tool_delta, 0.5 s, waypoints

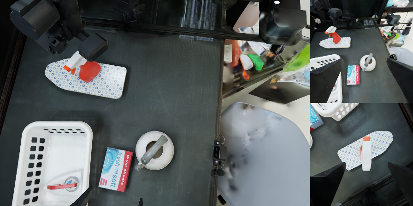R -215 536 279, -15 97 -17, -78 -2 62, 85. L -75 410 -75, 17 64 74, 97 0 -23, 86. Camera 745, -1 97 23, 100 1 0

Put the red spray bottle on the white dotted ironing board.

R503500475500500500501 L500500500500500500500
